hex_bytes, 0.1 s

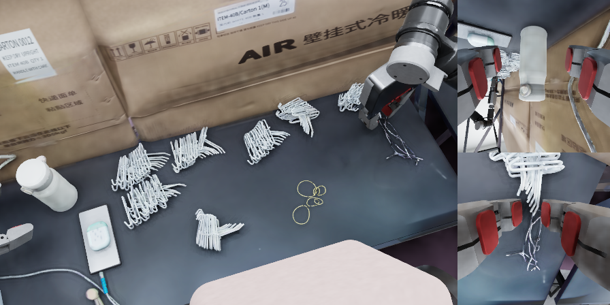R 369 869 477, 16 98 10, 84 -19 51, 36. L -447 803 221, 62 54 57, -68 0 73, 106. Camera 897, 0 92 40, 100 0 0

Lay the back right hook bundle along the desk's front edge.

800801828800800800A96800800800800800800000
